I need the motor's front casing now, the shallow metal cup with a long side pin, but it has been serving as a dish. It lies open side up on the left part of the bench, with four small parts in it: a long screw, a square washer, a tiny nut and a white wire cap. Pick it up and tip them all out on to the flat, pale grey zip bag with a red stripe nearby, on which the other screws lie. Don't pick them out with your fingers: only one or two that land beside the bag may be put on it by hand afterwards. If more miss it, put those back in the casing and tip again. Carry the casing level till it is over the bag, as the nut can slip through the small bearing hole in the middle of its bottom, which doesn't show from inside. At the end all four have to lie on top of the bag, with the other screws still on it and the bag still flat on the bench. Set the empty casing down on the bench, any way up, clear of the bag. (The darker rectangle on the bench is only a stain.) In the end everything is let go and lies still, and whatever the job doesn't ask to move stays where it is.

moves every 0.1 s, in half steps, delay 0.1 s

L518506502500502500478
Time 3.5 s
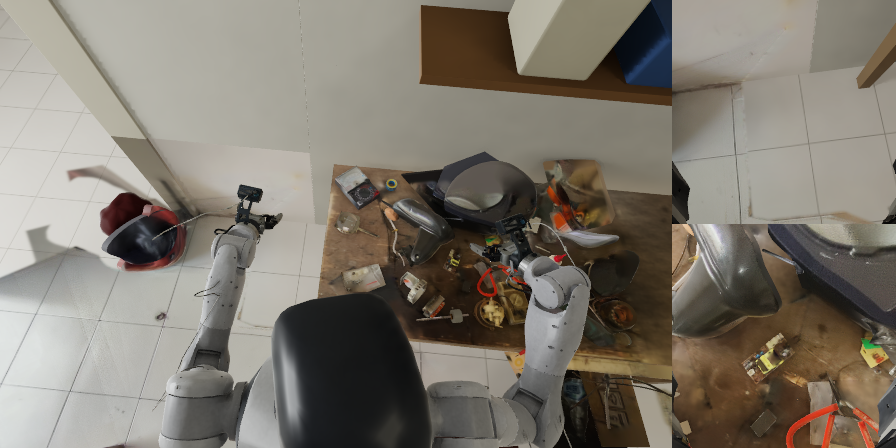C564 R615734353470556577594501535126e618735237 L447755388515557581598502480126e420747265

L537510501502504499478
L558516501501506497485
L567520502501506497500
L572522502502506499500
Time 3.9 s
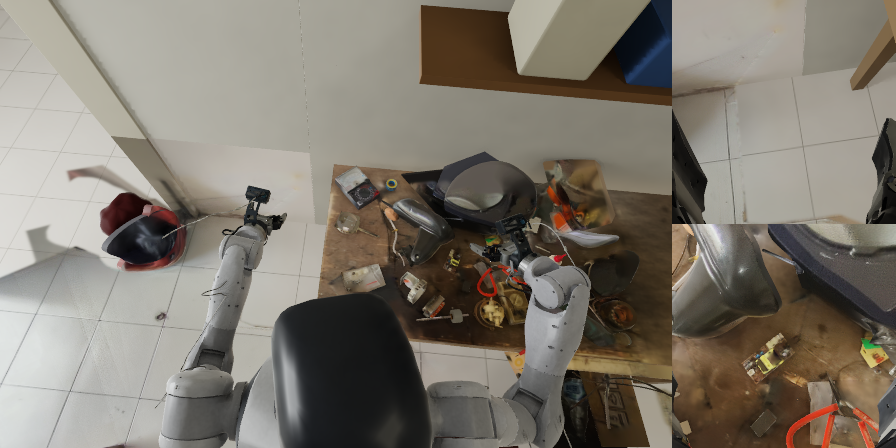C564 R615734353470556577594501535126e618735237 L454757388518556581597502477105e423748266

L574522502502506499500
L574522502501508497500
L574522502501508497500
L572520502502508499500
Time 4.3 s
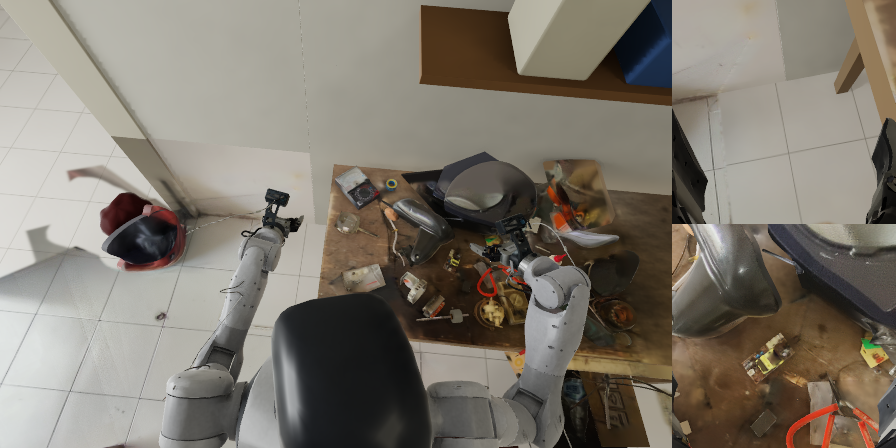C564 R615734353470556577594501535126e618735237 L468762389522555581596501473104e429749266

L574520502501508497500
L572520502501508497500
L572522502502508499500
L572522502502508499500
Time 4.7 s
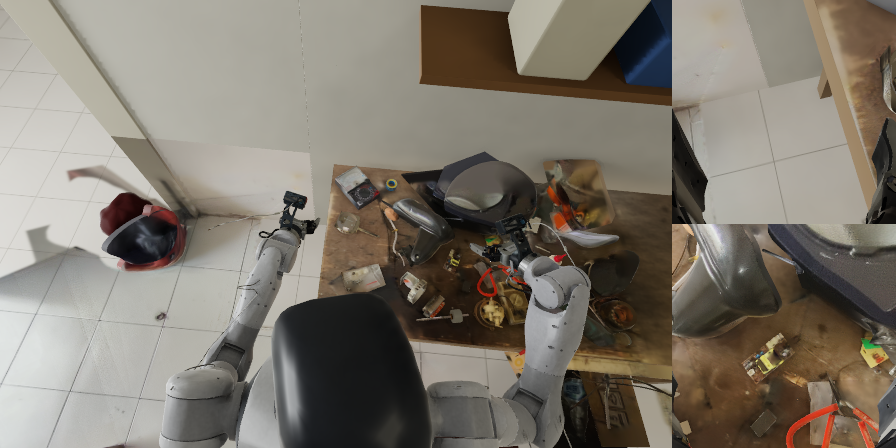C564 R615734353470556577594501535126e618735237 L482766389526554580595501468104e434749268

L574522502501508497500
L572520502501508497500
L572520502501508497500
L567518502502506499500
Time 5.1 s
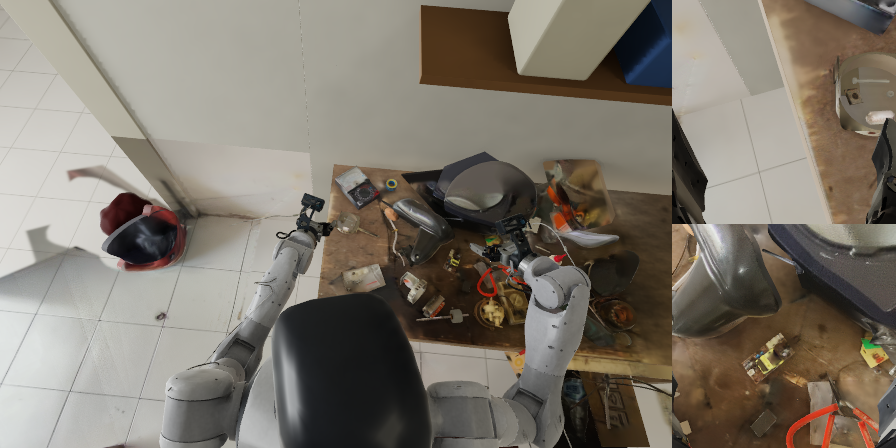C564 R615734353470556577594501535126e618735237 L496770390532552579593500463104e440749270

L556516502
L546514502502504499500
L526506501
L522506500
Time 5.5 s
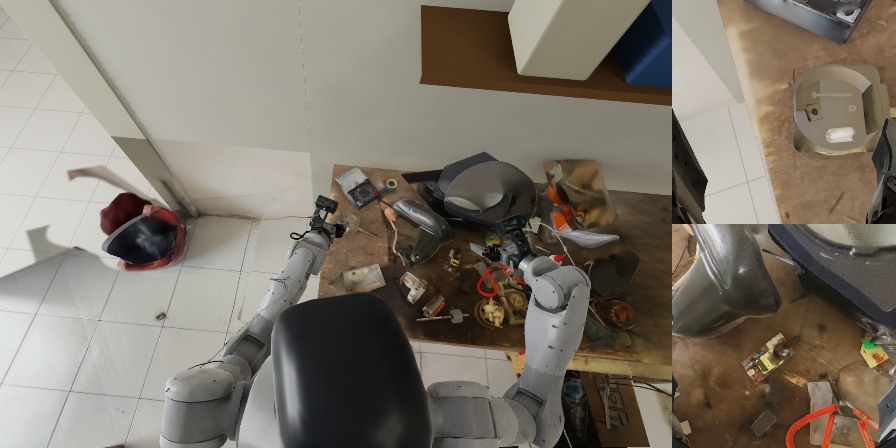C564 R615734353470556577594501535126e618735237 L505773390534551579592500461104e445748272

L524504501
L526506501
L520504501500502500500
L518504502
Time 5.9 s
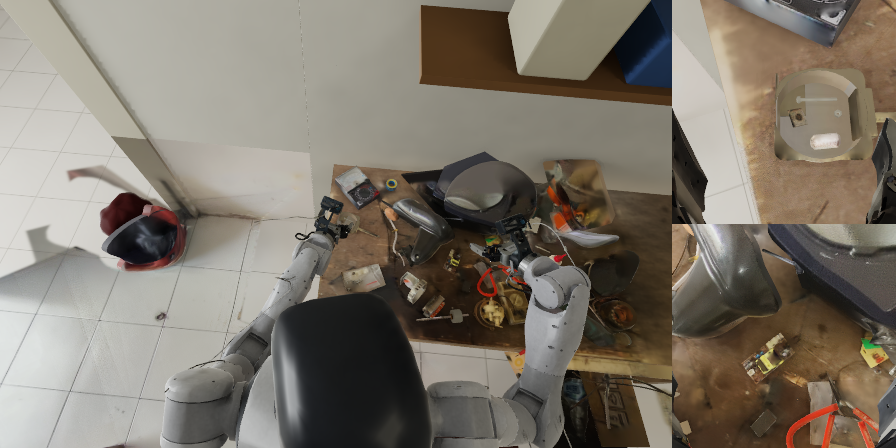C564 R615734353470556577594501535126e618735237 L509774390534551579592500460104e447747273

L518502502
L517502500
L515502501502502499500
L511502500
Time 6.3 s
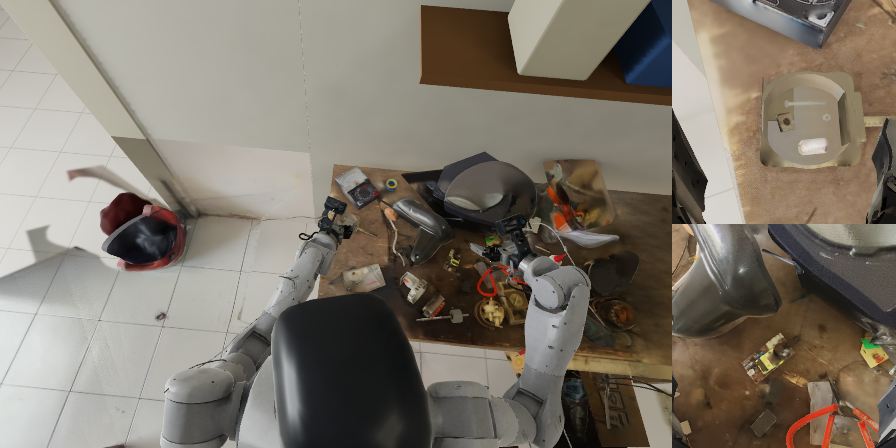C564 R615734353470556577594501535126e618735237 L512775390535551579591500460104e449747273

L504500500
hold
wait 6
L513512501
L525522503497500499500
